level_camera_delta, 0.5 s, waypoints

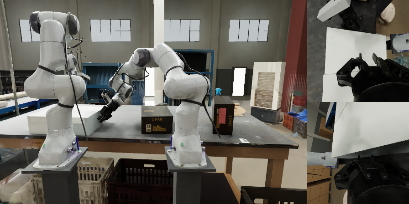R -384 380 1316, -57 62 -54, 8 70 71, 44. L -524 240 1328, 35 89 -29, -9 -27 -96, 44. Camera 437, 0 19 98, 100 0 0

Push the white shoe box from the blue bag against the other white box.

R497513500498499500500 L500500500500500500501
